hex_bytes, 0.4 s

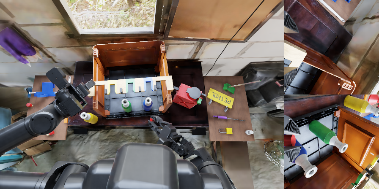R 48 870 106, -63 46 63, 39 -52 76, 22. L -280 718 248, -10 85 52, 83 -22 51, 67. Camera 1049, -1 96 28, 100 1 0

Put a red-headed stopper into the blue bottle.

AB6AA088A4AEBFAAF1FFFA623389E792B84B6AC693
